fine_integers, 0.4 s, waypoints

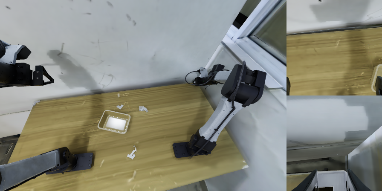R 470 -531 14, 61 2 -80, 4 -100 0, 34. L 268 353 315, 47 -1 -88, 0 -100 1, 98. Camera -24 -11 623, 54 -10 -84, -10 -99 5
46953,-53130,1388,-29644,-555,-10016,3356,26821,35254,31536,30388,76,7611,9820

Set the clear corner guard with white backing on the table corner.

47313,-53529,1493,-29724,-578,-10033,2884,26826,35252,31544,30385,78,7617,9820
